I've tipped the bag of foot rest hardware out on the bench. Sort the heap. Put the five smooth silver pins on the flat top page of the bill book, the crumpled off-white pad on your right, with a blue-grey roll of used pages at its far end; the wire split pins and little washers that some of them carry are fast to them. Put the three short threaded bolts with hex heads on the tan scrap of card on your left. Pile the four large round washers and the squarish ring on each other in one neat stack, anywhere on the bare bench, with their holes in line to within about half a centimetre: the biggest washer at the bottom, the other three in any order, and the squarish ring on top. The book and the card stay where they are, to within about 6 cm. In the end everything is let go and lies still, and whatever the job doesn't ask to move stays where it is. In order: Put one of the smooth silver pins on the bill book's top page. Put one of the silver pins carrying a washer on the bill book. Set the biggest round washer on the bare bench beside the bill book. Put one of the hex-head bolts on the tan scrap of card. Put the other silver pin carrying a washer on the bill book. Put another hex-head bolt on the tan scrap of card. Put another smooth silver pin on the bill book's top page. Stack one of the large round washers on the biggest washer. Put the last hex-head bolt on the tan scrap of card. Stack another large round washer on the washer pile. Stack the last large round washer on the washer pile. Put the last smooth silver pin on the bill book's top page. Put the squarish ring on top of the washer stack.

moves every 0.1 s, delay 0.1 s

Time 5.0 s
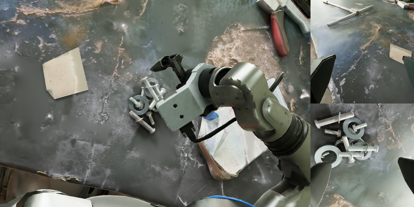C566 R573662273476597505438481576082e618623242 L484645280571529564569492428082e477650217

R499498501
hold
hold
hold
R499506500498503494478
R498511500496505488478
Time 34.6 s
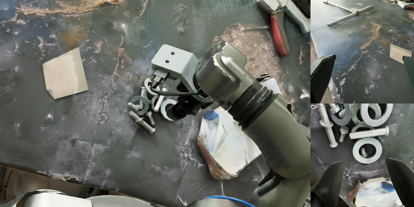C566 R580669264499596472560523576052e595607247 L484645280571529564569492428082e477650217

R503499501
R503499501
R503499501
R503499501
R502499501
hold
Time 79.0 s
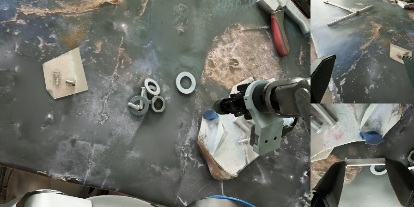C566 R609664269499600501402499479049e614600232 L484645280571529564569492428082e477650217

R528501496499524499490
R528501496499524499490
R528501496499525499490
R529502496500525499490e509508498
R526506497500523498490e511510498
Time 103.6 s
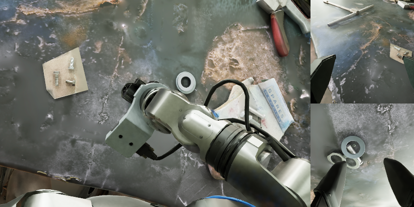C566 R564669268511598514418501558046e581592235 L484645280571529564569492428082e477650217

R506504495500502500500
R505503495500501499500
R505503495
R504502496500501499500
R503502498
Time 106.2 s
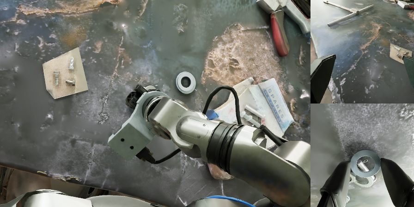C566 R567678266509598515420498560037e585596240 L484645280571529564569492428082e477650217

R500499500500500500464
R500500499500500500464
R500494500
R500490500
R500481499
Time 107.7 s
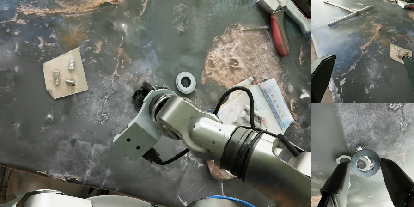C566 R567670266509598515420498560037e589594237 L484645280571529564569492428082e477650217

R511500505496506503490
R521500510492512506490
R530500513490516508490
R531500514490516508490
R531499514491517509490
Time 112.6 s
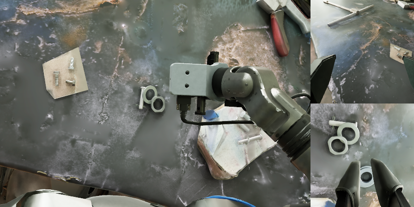C566 R578667275472595513503488599014e610600235 L484645280571529564569492428082e477650217

R489504496502509501500
R492505497501506500500
R493504497501505500500
R494503498501505501500
R494503498501505501500
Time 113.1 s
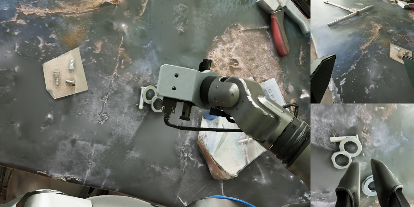C566 R574669274472594518514485598014e608599236 L484645280571529564569492428082e477650217

R493503498501505501500
R495503498501503500500
R497502498
hold
hold
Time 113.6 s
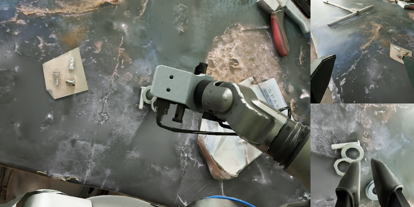C566 R572670273472594521518484597014e607599236 L484645280571529564569492428082e477650217

hold
R498511500
R496521501
R495524502
R496519503
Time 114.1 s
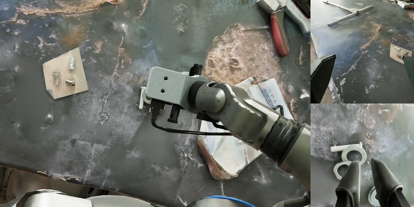C566 R571675273472594520518484597014e607601238 L484645280571529564569492428082e477650217

R499510503
R500504502
R501499501
R501498500
R501499500500500500486
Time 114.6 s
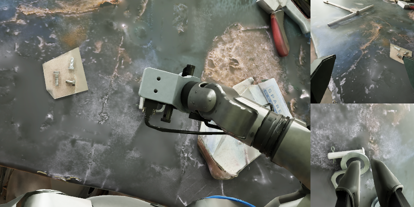C566 R571677274472594521518484597014e606603240 L484645280571529564569492428082e477650217

R502499500500500500486
R502500500500500500494
R502500500500501500494
R501500500500501500494
R500499501
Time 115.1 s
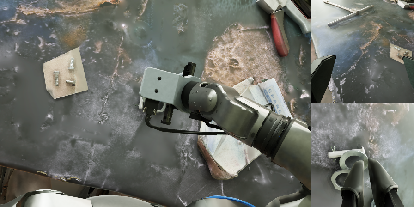C566 R571677274472594521518484597006e606603240 L484645280571529564569492428082e477650217

R499498502
R497495506
R495492509
R495483507
R497475504
R499481501
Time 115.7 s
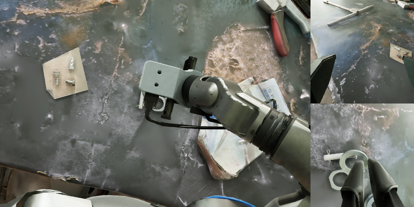C566 R570672276473594521518483597006e604601240 L484645280571529564569492428082e477650217

R500491500
hold
R499498501
R499498501
R499499501
R500499501
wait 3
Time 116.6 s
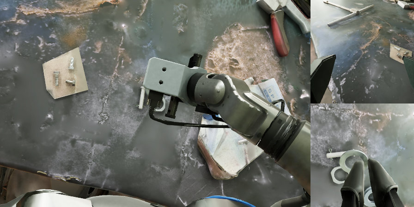C566 R570670276472594521519484597006e604600238 L484645280571529564569492428082e477650217

hold
R509500502498493496495
R517500504495487493495
R525501507495482489495
R528502507495481488495
R528503506496480488495
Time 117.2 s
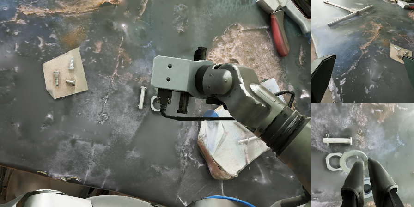C566 R576669278478597511501489599006e605600239 L484645280571529564569492428082e477650217

R528503506496480487495
R526504505497481487495
R523505505497483488495
R518506503498486491495
R513508502498490493495
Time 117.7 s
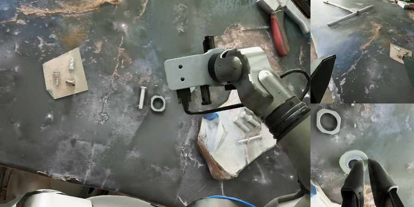C566 R586670280492600503475495597006e605603241 L484645280571529564569492428082e477650217

R509509501499492494495
R507509501499494495495
R506508500499495496495
R506508500499495497495
R505508500500495497495
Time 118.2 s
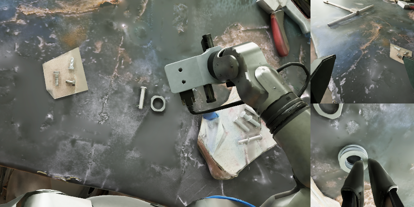C566 R589673281497600502466497594006e605605242 L484645280571529564569492428082e477650217

R505508500500495496495
R504507500500496497495e503506503
R502505499499497498495e503506502
hold
hold
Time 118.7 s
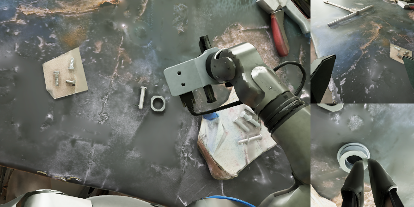C566 R590675281499600502462498592006e606606243 L484645280571529564569492428082e477650217

hold
hold
hold
hold
hold
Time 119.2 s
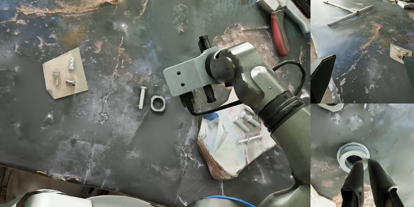C566 R591675281499600502461498592006e606606243 L484645280571529564569492428082e477650217

R501501499
R501501499
R501503499
R501503499
R501503500500501500514
R501501500500501500507
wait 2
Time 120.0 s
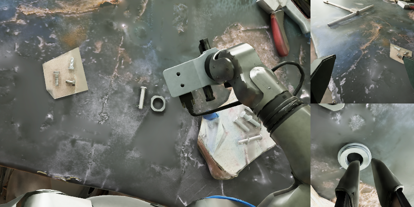C566 R591676281500600501462499592013e606606243 L484645280571529564569492428082e477650217

hold
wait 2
R497491499500495500500
R494482497500491499500
R489480495500484500504
R485484493500479500500
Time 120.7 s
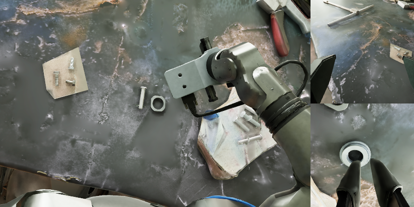C566 R590672280500600501455499589014e606605242 L484645280571529564569492428082e477650217

R483490492500476500500
R482492492500475500500
R482494491500475500500
R481496491500475499500
R480497490500475499500
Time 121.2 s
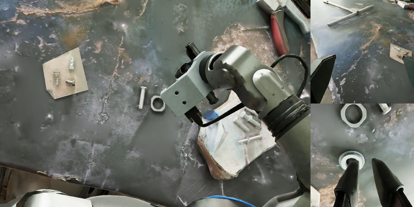C566 R583669277500600501428499569016e605603241 L484645280571529564569492428082e477650217

R480498491500475499500
R480498491500475500500
R480498491500475500500
R481499491501477500500
R483500492501479500500e498504504
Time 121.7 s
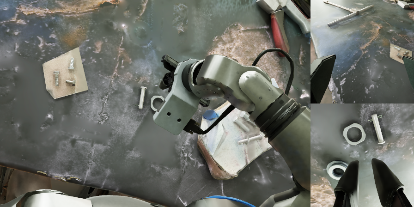C566 R576669274501600500408501540016e602603242 L484645280571529564569492428082e477650217

R486500493500483500500e499504504
R489501495500487500500
R492501496500490500500
R493503497500492500500
R493503497500492500500
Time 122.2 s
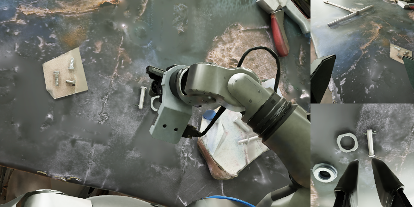C566 R572669272501600500403501523016e601604243 L484645280571529564569492428082e477650217

R493503497500492500500
R493503497500493501500
R494503498500494501500
R496501498500497501500
R497500498
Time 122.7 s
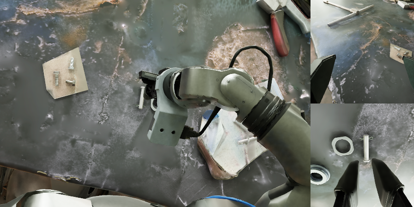C566 R570671272501600501401501515016e601605244 L484645280571529564569492428082e477650217

R498500499
R498499500
R498499500
hold
hold
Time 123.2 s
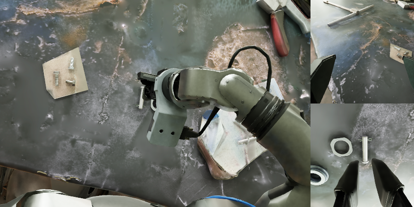C566 R570671271500600501401500515016e600605245 L484645280571529564569492428082e477650217

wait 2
R500511499
R500521499500499500500
R500525500
R501522501
R501512501
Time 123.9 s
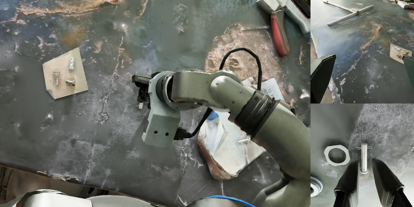C566 R569678271500600500401500513016e600608246 L484645280571529564569492428082e477650217

R502504500
R502500500
R502499500
R502499500500500499484
R502499500500500499484
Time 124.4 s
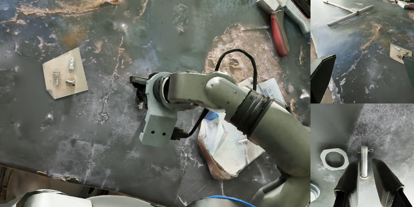C566 R569679271500600500401500513007e600609247 L484645280571529564569492428082e477650217

R501499501500500499494
R501499501501500499494
R501499501501500499494
R501495500
R501490500
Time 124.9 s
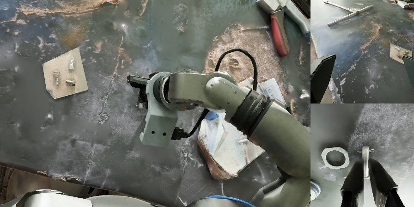C566 R569678271501600501401501513007e600608246 L484645280571529564569492428082e477650217

R500481499
R498475498
R497481499
R497491499
R498498499
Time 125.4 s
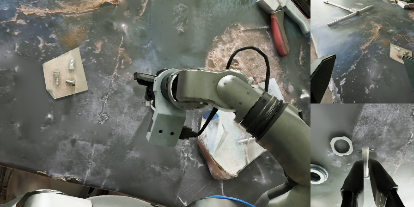C566 R570671272502600502401502513007e600605244 L484645280571529564569492428082e477650217

R498499499
R498499499
R498499499
hold
hold
hold
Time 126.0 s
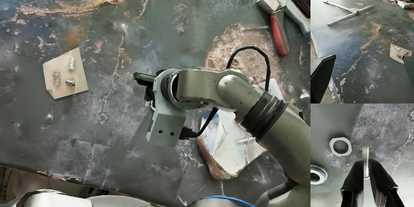C566 R570671271501600501401501513007e601604243 L484645280571529564569492428082e477650217

hold
R512490497499501499494
R524479494499502498494
R536482491499503497494
R540493488498502496494
R542501487498502495494
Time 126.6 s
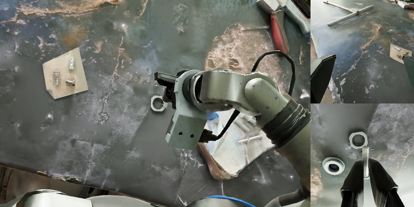C566 R579665269501600500402501518007e607602239 L484645280571529564569492428082e477650217

R529502492499500495494
R530503492499500496494
R534503492499500496494
R543502490499502495494
R529504491499500495494
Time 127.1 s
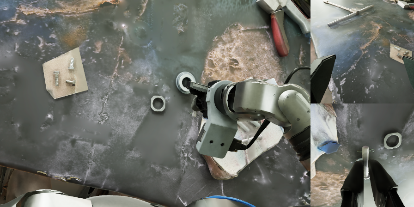C566 R594664266505600500402505521007e615603232 L484645280571529564569492428082e477650217

R530504491498500495494
R534503491498500496494
R543502490498502496494
R531503492499501496494
R531503492498501495494
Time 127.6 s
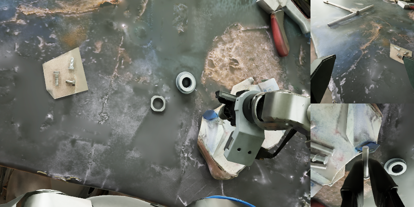C566 R608664263509600500403509524007e622605226 L484645280571529564569492428082e477650217

R535503491498501495494
R543503489498502495494
R531503492498501496494
R530503492498500496494
R534503491498501496494
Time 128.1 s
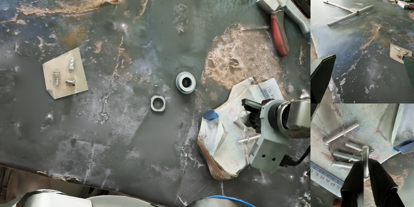C566 R621664260513599498404513527007e626607222 L484645280571529564569492428082e477650217

R539502490498502495494
R530501493498501496494
R522507495498500496494
R517512495499500497494
R515513496499500497494
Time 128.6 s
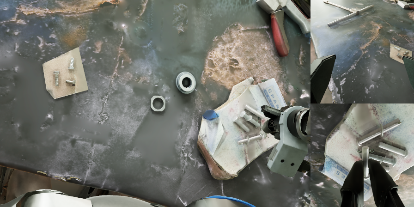C566 R633667257516599496406517530007e628610220 L484645280571529564569492428082e477650217

R513510498
R510508499
R509507499
R508506499
R507506499499500498494
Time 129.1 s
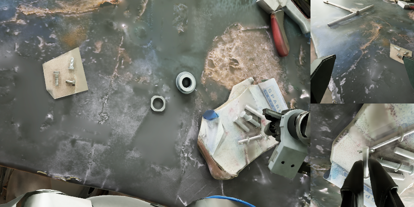C566 R637670256517599497406517530007e629613220 L484645280571529564569492428082e477650217

R507506498
R508507497498501497494
R509508497498501497494
R508507497498501496494
R507507496497501497494
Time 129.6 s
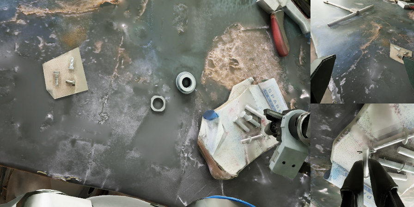C566 R638670257517598498406517530007e629613219 L484645280571529564569492428082e477650217

R505506495497500498494
R503506495497500499494
R501504496
R500503498
R500503498
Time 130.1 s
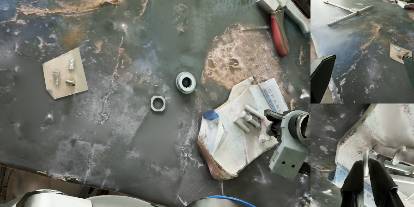C566 R639672256519598496407519530007e629614219 L484645280571529564569492428082e477650217

R501501499
hold
hold
hold
R500500500500500500514
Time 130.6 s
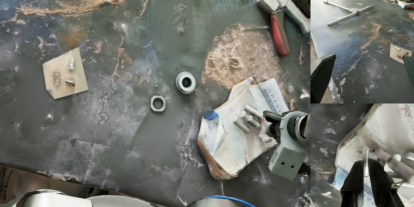C566 R639672255519598496407519530007e629614219 L484645280571529564569492428082e477650217

R500500500500500500510
R500500500500500500508
hold
hold
hold
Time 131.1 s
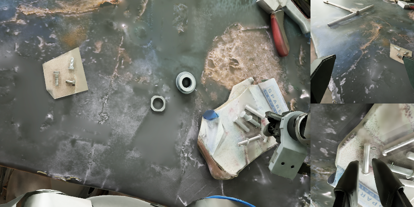C566 R639672255519598496407519530017e629613220 L484645280571529564569492428082e477650217

R490487503
R479474505500500502500
R464479507500500505526
R458492504499501506526
R455500505499501506515
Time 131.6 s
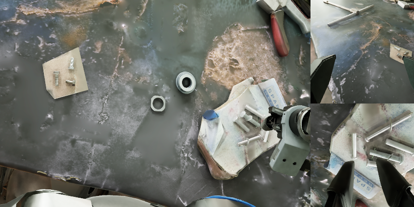C566 R631665258518598497406519529041e627609221 L484645280571529564569492428082e477650217

R467500504500501505500
R467501505500501505500
R464501507501501505500
R456500509501500505500
R467499506501501504500
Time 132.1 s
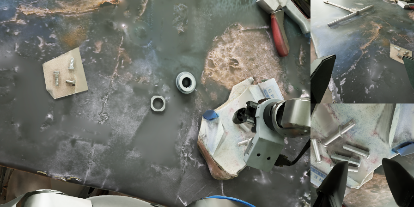C566 R615665261513599497405514529042e624606224 L484645280571529564569492428082e477650217

R466499507501501504500
R463499508501501505500
R456499509501500505500
R467498507501501505500
R467498507501501505500
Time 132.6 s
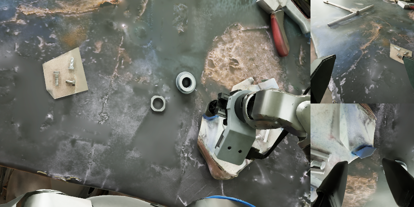C566 R600666264510600498405510528042e618603230 L484645280571529564569492428082e477650217

R464497508502502505500
R459498509502501505500
R467497507502501505500
R474502506501501504500
R479506505501502504500
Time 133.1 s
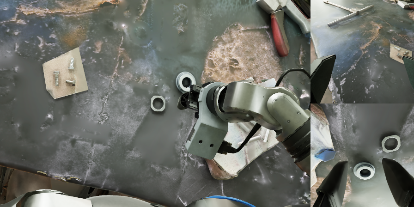C566 R587666266506600500404505529042e612602235 L484645280571529564569492428082e477650217

R481508505501502504500
R485507504501502503500
R488506502
R490505502e499506505
R492503501500500503500e501506504
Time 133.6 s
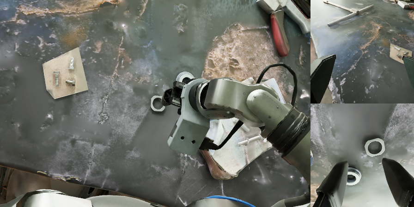C566 R581670268503600500405503530042e609603239 L484645280571529564569492428082e477650217

R492502502
R493501503
R493502503
R494502503
R496501502
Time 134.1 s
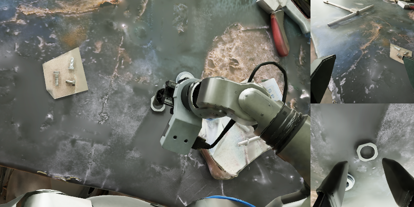C566 R579672268502600499404502529042e608604240 L484645280571529564569492428082e477650217

R498500502
R499499501
R499498501
R499498501
R499498501
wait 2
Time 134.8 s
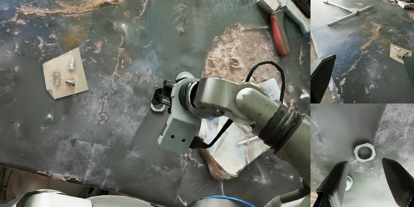C566 R578672268501600500404501529042e608605241 L484645280571529564569492428082e477650217

hold
R500504501500493500500
R500509501500485500500
R501513501500478500500
R500513500500476500500
R500515500500482500500
R500518500500489500500
